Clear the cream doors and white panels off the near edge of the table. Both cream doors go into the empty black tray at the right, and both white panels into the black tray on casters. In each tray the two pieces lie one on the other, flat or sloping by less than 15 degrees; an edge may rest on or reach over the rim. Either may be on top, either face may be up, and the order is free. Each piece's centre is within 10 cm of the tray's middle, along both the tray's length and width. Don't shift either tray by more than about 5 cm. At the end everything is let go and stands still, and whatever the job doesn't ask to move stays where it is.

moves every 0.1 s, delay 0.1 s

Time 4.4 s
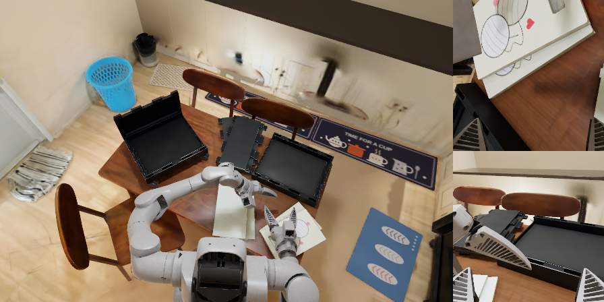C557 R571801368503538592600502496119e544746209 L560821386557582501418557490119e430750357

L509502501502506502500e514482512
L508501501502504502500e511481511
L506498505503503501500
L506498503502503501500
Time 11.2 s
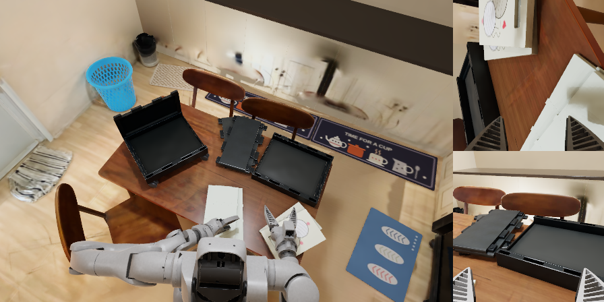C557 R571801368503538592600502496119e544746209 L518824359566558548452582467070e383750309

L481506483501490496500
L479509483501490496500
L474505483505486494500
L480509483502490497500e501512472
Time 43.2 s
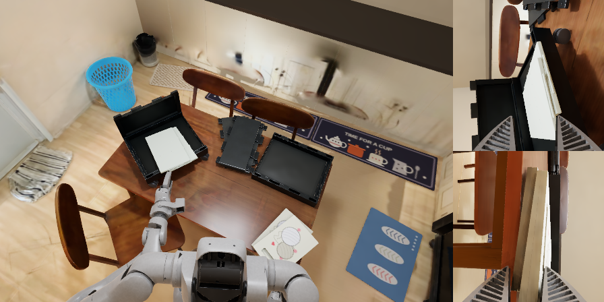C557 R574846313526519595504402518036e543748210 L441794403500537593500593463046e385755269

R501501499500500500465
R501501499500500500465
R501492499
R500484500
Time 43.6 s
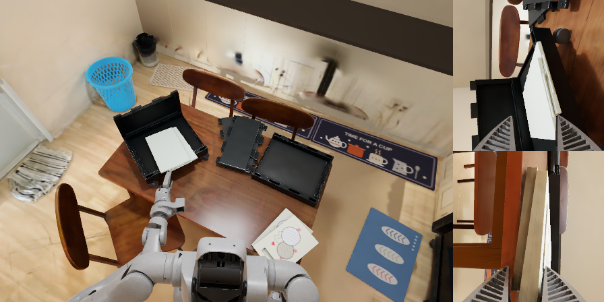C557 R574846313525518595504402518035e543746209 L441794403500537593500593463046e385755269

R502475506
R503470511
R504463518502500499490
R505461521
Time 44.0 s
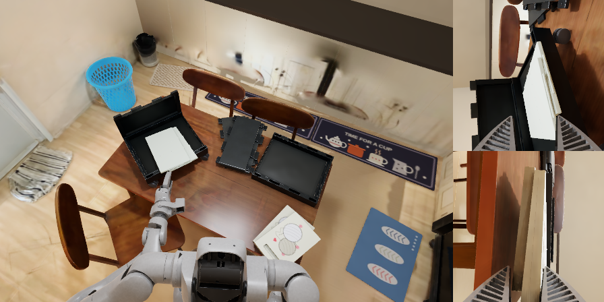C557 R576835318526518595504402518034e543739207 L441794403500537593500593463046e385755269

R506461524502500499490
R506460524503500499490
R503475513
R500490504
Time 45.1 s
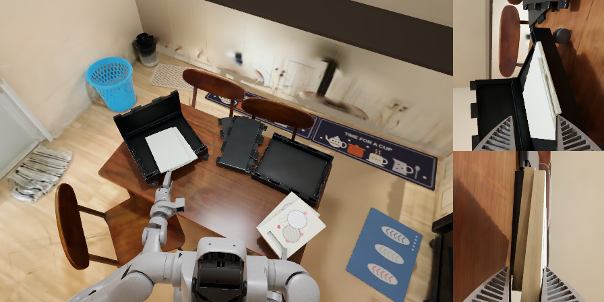C557 R578821326526515595503401515034e544733204 L441794403500537593500593463046e385755269

hold
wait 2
R504501515500497501490
R507501529500494501490
R508499537501493502490
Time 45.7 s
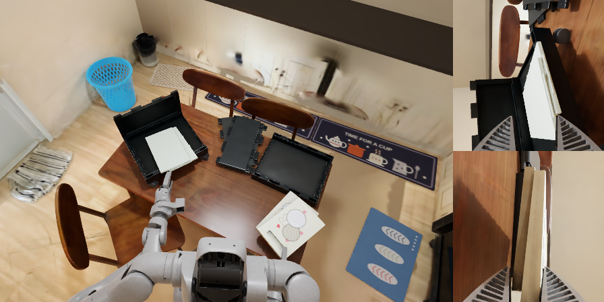C557 R579822331523516596503401516034e547735205 L441794403500537593500593463046e385755269

R507498538502493502490
R507498539502493502490
R507498538501493502490
R507498539501493502490
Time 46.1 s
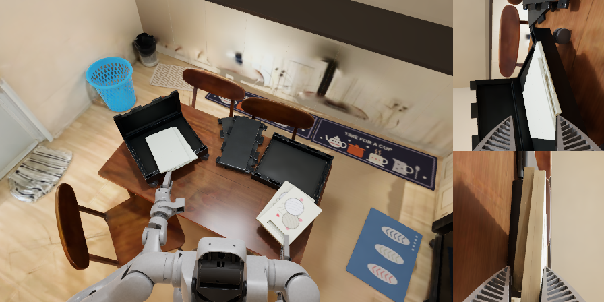C557 R582823345513516598504401516034e556744206 L441794403500537593500593463046e385755269

R507498540502493502490
R506498539502493502490
R507500538501493502490
R508500538500494502490
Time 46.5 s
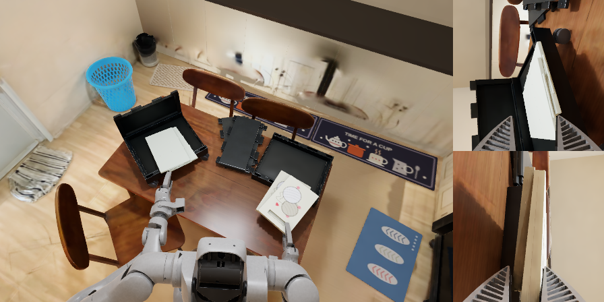C557 R584823359504516599506401516034e565753211 L441794403500537593500593463046e385755269

R508499537500494501490
R509500537500495501490
R510501538499496501490
R511501537499496501490
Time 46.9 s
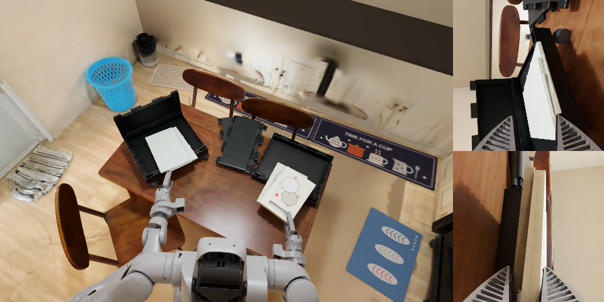C557 R587824373497518598506402518034e573762218 L441794403500537593500593463046e385755269

R512500536
R513502537498498500490
R514501536
R514500534498499500490
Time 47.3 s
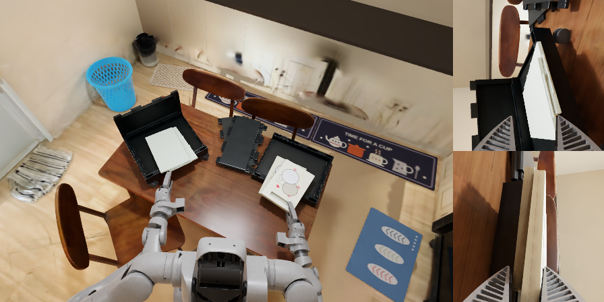C557 R591826386494520598506402521034e580769227 L441794403500537593500593463046e385755269

R513502531
R511500527498500500490
R507500519
R506501515
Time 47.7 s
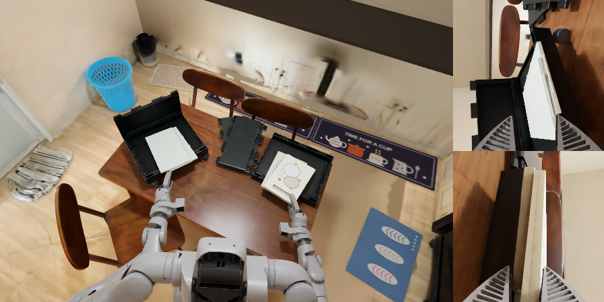C557 R594827396493524597505403524034e584775235 L441794403500537593500593463046e385755269

R507504513499500501490
R506504512e509504510
R504501511499500500490
R503501508
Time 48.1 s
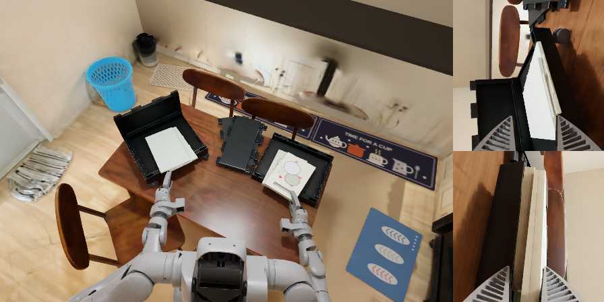C557 R596829400493525597506404526034e585776237 L441794403500537593500593463046e385755269

R503501506
R502503505499500501490
R502504505
R502503505499500500490
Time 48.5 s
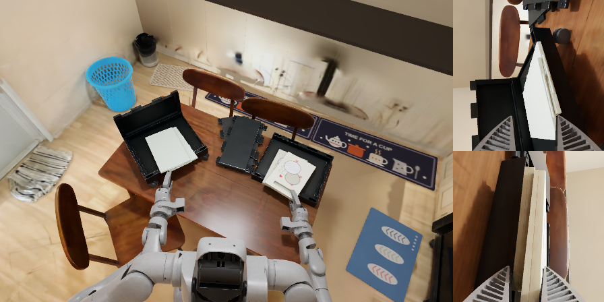C557 R597830401494526596506404527034e586777239 L441794403500537593500593463046e385755269

R501503505
R501502504
R502501502
R502500502
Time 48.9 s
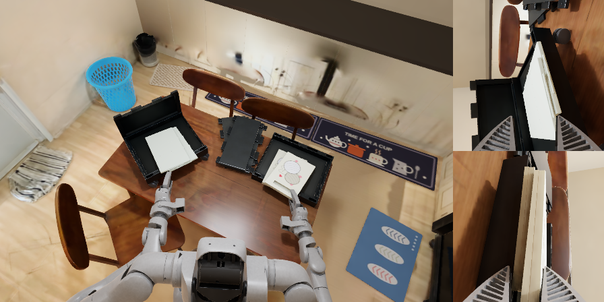C557 R596831402493527596506404527034e586777240 L441794403500537593500593463046e385755269

hold
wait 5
R500500500499500500527
R500500500499500500527
R500500500500500500525
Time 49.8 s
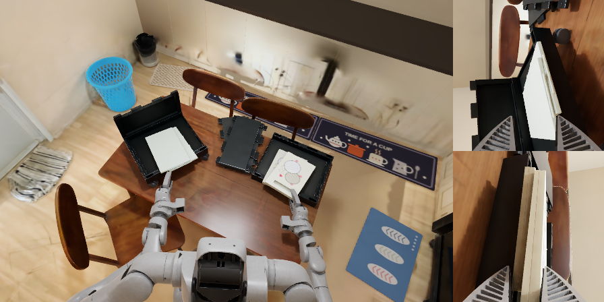C557 R597831403493527596505404528055e586778241 L441794403500537593500593463046e385755269

R501500499500500500505
hold
hold
hold
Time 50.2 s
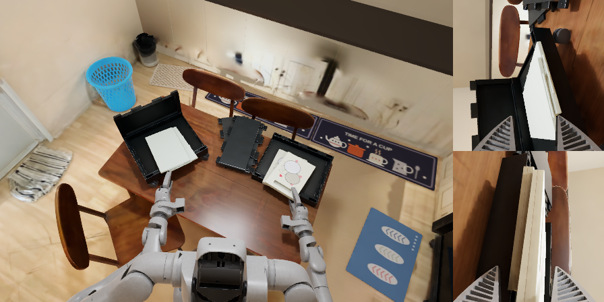C557 R597831403494527596505404527059e586776239 L441794403500537593500593463046e385755269

R500498487
R500494475
R499492468
R498493466
R504489468499499500500
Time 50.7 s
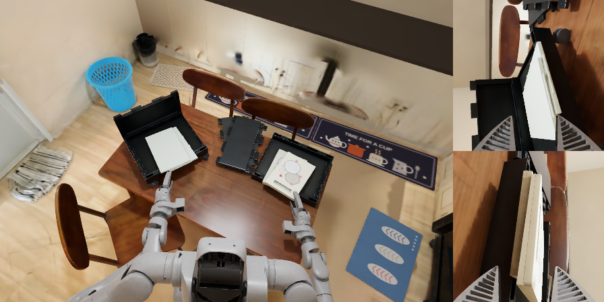C557 R598827393494527596505404527059e587771232 L441794403500537593500593463046e385755269

R509484470498499499500
R516477473497497497500
R521473474496495496500
R522472474495495496500
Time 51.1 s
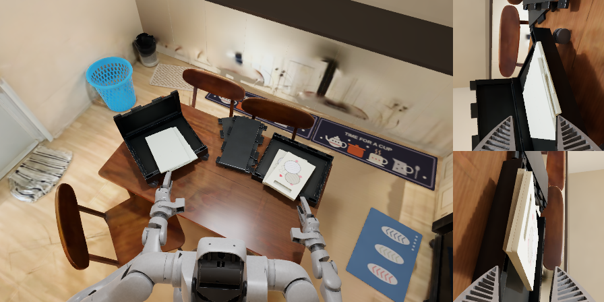C557 R607817383492529595500404529059e590761224 L441794403500537593500593463046e385755269

R521473474495495496500
R510487483497496498500
R499501492498498500500
R498502498
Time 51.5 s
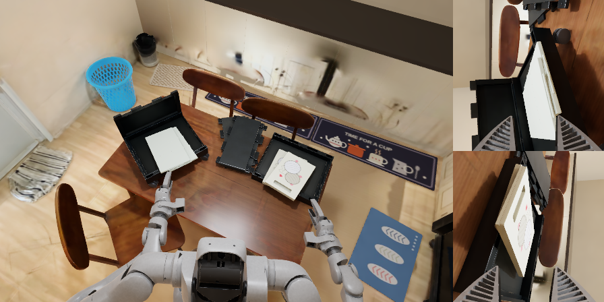C557 R613810377489533594495406533059e595752221 L441794403500537593500593463046e385755269

hold
hold
hold
hold
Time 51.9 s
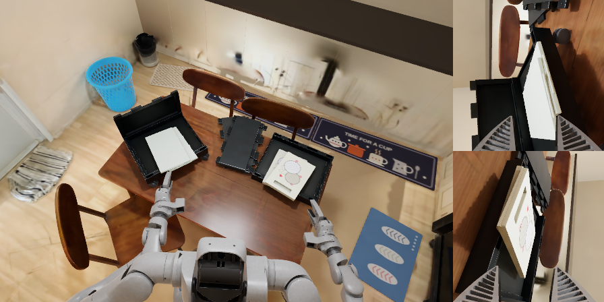C557 R613810377489534594495406533059e595752221 L441794403500537593500593463046e385755269

hold
hold
hold
hold
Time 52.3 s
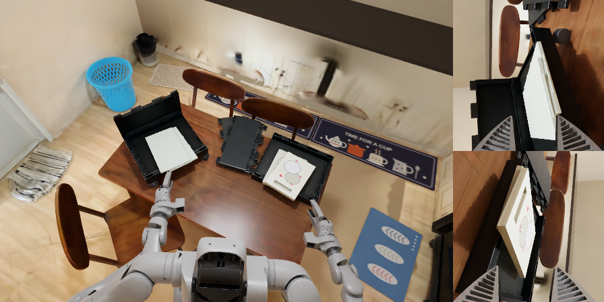C557 R613810377489534594495406533059e595752221 L441794403500537593500593463046e385755269

hold
hold
hold
hold
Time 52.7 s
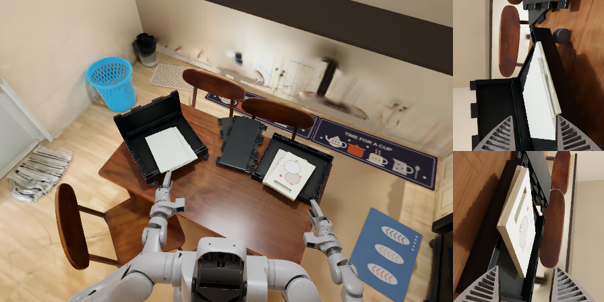C557 R613810377489534594495406533059e595752221 L441794403500537593500593463046e385755269

done
